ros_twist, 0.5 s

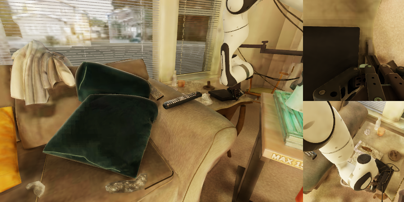R 262 -396 16, -23 -36 -90, -84 54 0, 6. Camera 224 786 462, 51 -75 -42, -83 -56 0

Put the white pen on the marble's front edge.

twist: {linear: {x: -0.001, y: 0.001, z: 0.000}, angular: {x: 0.00, y: 0.00, z: 0.00}}
gripper: {position: 0.000}
